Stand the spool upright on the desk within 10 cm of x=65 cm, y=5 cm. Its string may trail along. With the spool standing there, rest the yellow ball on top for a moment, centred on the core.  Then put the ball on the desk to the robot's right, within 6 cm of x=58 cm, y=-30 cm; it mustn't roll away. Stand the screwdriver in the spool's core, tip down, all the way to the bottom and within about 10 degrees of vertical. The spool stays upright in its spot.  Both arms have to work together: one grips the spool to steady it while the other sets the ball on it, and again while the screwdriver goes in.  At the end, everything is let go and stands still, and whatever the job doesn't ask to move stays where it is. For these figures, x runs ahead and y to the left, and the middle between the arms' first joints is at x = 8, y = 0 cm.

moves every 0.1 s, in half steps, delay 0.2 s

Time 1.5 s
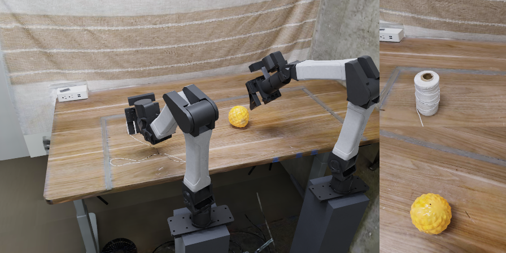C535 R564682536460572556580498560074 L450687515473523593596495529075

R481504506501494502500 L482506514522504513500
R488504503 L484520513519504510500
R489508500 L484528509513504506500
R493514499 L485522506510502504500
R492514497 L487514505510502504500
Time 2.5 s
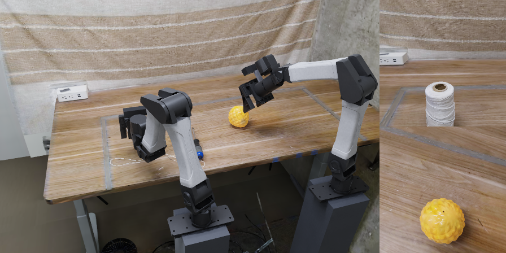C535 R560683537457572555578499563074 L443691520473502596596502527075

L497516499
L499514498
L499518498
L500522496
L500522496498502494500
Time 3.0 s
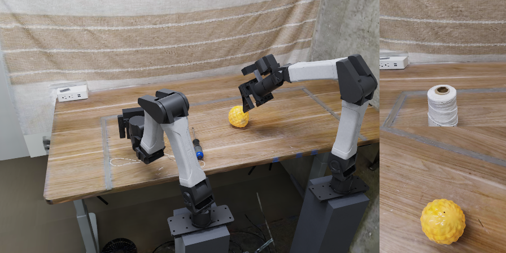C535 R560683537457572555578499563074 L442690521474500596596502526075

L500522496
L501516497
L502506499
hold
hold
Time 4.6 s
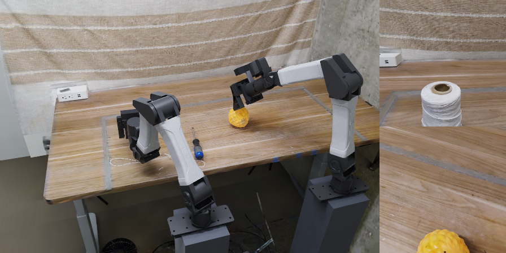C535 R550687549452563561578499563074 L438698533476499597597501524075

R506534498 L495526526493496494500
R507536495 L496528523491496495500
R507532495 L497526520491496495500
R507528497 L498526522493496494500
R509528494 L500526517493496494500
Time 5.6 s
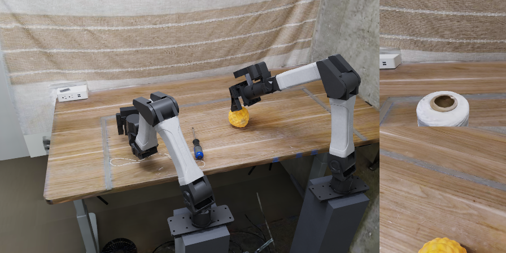C535 R549691550450560563578499563074 L436700540475499597597501525075

R509526494 L504516505495498498500
R509522494 L503512503
R509522494 L502508499
R510524494 L497504499
R510524494
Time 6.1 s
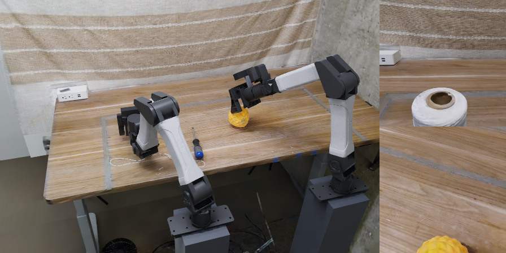C535 R549692550450559563578499563074 L437702541475501597597500525075

R508522493
R505518491
R506514493
R504512494
R504510494
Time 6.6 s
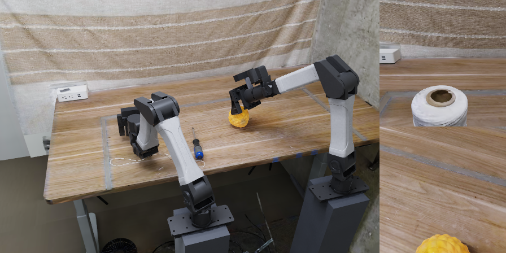C535 R549694550450560563577498563074 L437702541474502597597500526075

R502506495
R502506495
R502506495
R502504495
R502504495
R501504497
R501504497
R501504497
R501502497
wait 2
R501502497497500499478 L500498500500500500467
R499502498497500499478 L500498500500500500467
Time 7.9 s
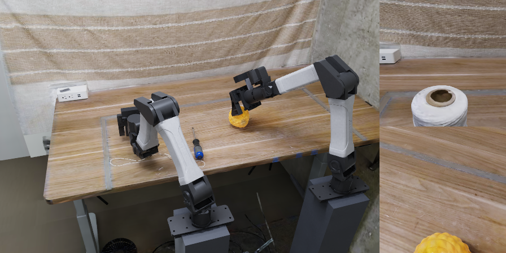C535 R550695549450560562577498563074 L437702541474502597597500526075

R500500500500500500485 L500498500500500500481
R500500500500500500486 L500498500500500500495
R500500500500500500486 L500498500500500500495
R500500500500500500486 L500498500500500500495
L502498499500500500504
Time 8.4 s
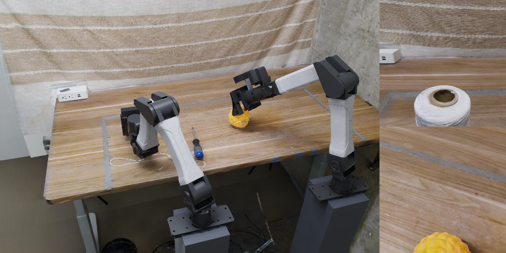C535 R550695549450561562577498564067 L437702541474502597597500526047

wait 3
R500478500 L504476500500502500500
R500458500 L509452501
R500438500 L533438508500512500500
R499418503 L560428515501520502500
R495418509509502505490 L557436514503520503500
R491404516514502509490 L576458517503526503500
R489394522518502512490 L586480515501530502500
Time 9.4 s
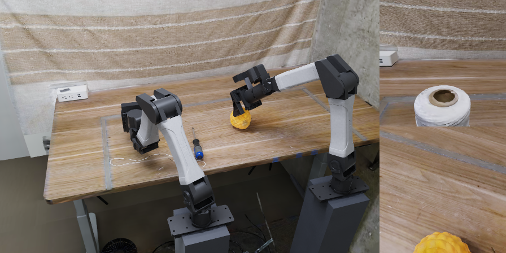C535 R551694546453568556576500564067 L441695542479502598598500521047

R488382524520502513490 L597488515500532500500
R485374527523502514490 L605482520501536502500
R487370527523502514490 L608474522503538503500
R488374524523502514490 L603470521505536502500
R489378522522502513490 L602468517505536502500
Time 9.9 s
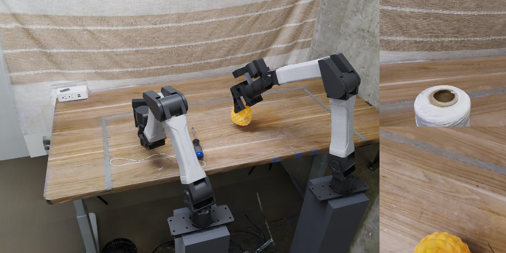C535 R551688546454569555576500565066 L457697547497504600600499503047

R491382521520502513490 L602468517505536502500
R491382521520502513490 L600468518505536502500
R491380521522502513490 L601468520507536501500
R493378520522502513490 L600466523508536503500
R493378520522502513490 L598464525508536503500
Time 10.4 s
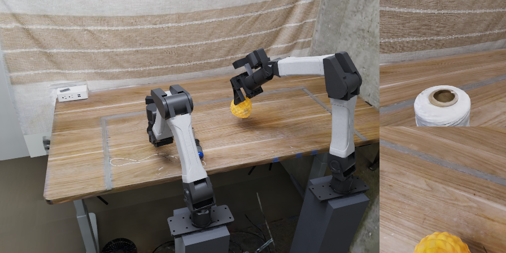C535 R550679547453569555576500565066 L475697550518505598598498482047

R486378523520500513490 L598468525507536501500
R478380526520496512490 L598476523505536502500
R472386526519494510490 L597484522503536501500
R463416532516494509490 L596494520502536499500
R459452532512494504490 L596504520500536500500
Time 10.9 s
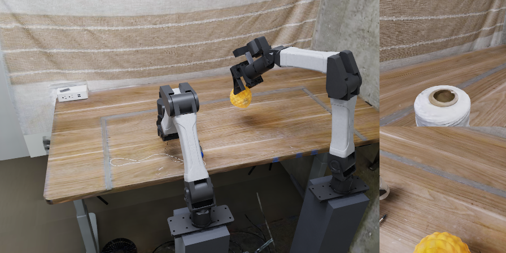C535 R548664549450566556575501566066 L494692555539501592592501461047

R458476530510494503490 L597510517497536499500
R452480530512496502490 L597512517496536500500
R448470532516496507490 L597512515497536499500
R456454530519498510490 L569510511498526501500
R456448535522500511490 L556516506497522499500
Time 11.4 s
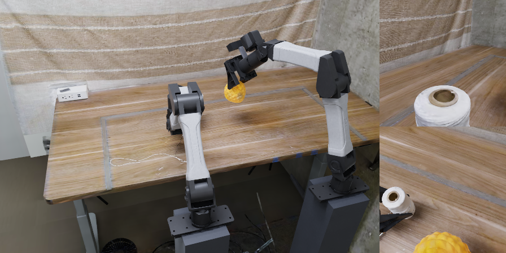C535 R541666552450569553573501568066 L512692560558501582582501442047

R453448538522502513490 L549518504497518499500
R446452543522502513490 L549518509500518500500
R449458540522502511490 L551516508500518500500
R455456539520502512490 L548514507500518500500
R468452534520504512490 L533508502500512500500
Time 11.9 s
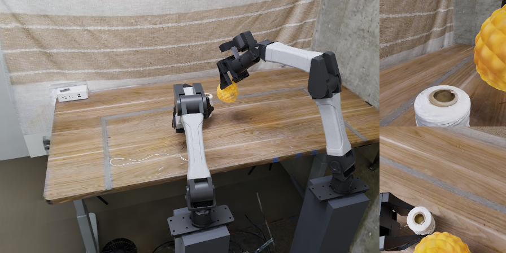C535 R533668555448567552571501570066 L522696562567502574574501433047

R472446533520506512490 L525506503500510500500
R473446530520504512490 L522506502500510500500
R468446532520504513490 L527506502500510500500
R467450530520504513490 L532508500500512500500
R465452531520504513490 L538510498500514500500
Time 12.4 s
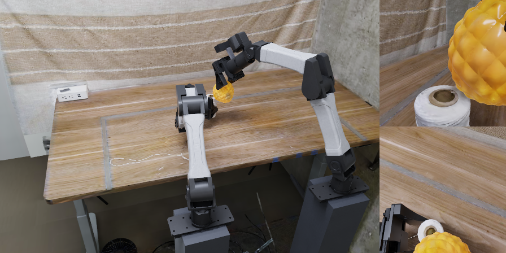C535 R531668557448567553572501570066 L524697564569501573573501431047

R462448530520502513490 L540508499500514500500
R464446527521502515490 L537504496500514500500
R464440523521500515490 L536500492502514499500
R463438521522500517490 L534498493502514499500
R463438521522500517490 L534496493503512501500
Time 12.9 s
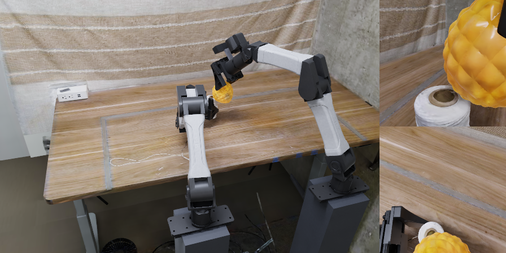C535 R531670558451568554573499568066 L525698564569502572572500431047

R463440521520500518490 L533496491503512501500
R463440521520500518490 L531496492503512501500
R464442519520498518490 L529496493503512501500
R468448517517498517490 L523496493502510499500
R472460516515498516490 L515498494502506499500
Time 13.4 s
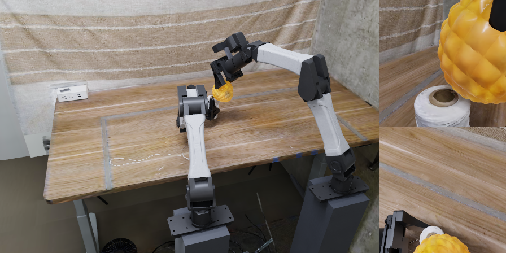C535 R530667559450566556573498568066 L527698564571502570570500429047

R481468512511498511490 L506498498
R499484509506502504490 L487496505
R517494510 L472496511502490499500
R520502507 L470498512502490499500
R519504503 L472498511500490500500
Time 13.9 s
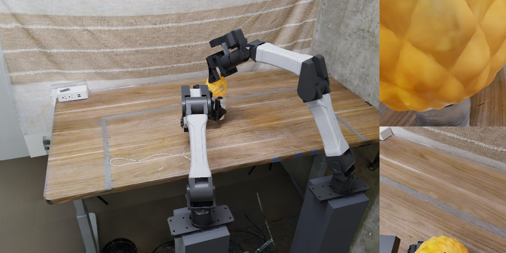C535 R523662560443558559571499570065 L533698562577502564564500423047

R519504503 L481500507500494500500
R516504502 L491500506
R515504500
R512504497
R507504495 L503504501
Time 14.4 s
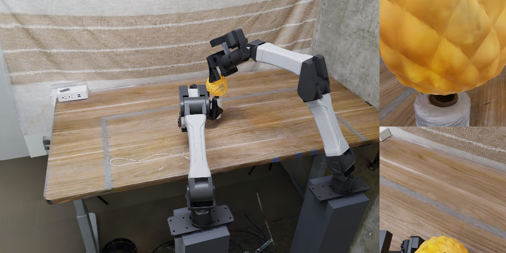C535 R525662561444558559572499569065 L530698563575501567567501425047

R504502494 L504504499
R502500495 L504504499
R500498496 L502504499
R500498496
R499496498
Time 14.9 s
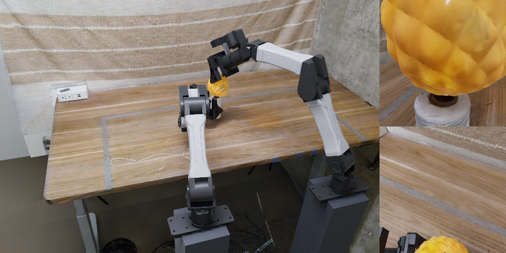C535 R526663561446560559573499569065 L530698563574501567567501426047

R499496498
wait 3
R497506503 L502506499
R496512510 L502512499
R494518513 L502520499
R493522516497500499490 L499520498
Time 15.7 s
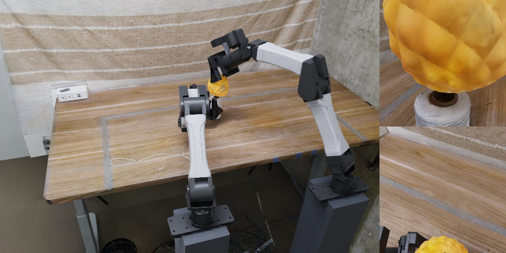C535 R526662561445559559573499569065 L530698563574502567567501426047

R493524516 L500512500
R492526518 L500506500
R494534517 L501504502
R494534517 L500504500
R491538516497500497490 L500504500
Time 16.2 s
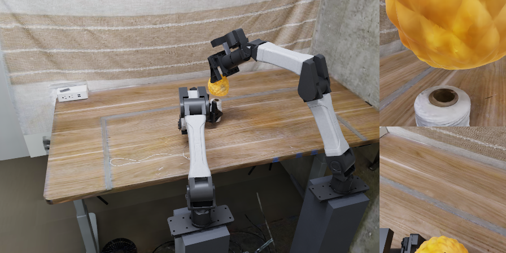C535 R526662561445559559573499569065 L530702563574503567567499426047

R491544516494500496490 L499504498
R491544516494500496490 L499504498
R491542516494500496490 L499504498
R493540516 L501504497
R493534516 L501504497
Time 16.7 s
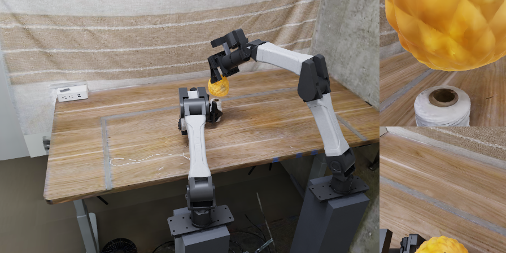C535 R526663561446560559573499568065 L530702563574502567567500426047

R495532515 L501504497
R493532516 L501504497
R496532512 L501504497
R498524505 L501504497
R498510501 L499504498
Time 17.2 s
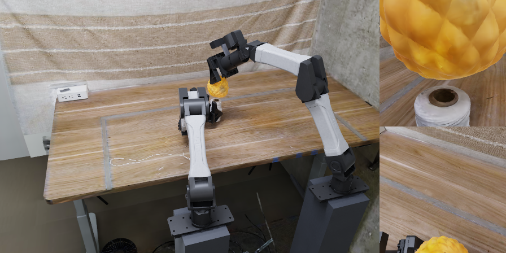C535 R525666563447561559573499568065 L530702564574501567567501426047

R497496499 L499504498
R497492499 L499504498
R497492499 L501504497
R497492499 L501504497
R497492499 L501504497
R497492499 L501504497
R498494501 L501504497
R498494501 L499504498
R499496498 L499504498
R499496498 L501504497
L501504497
L499504498
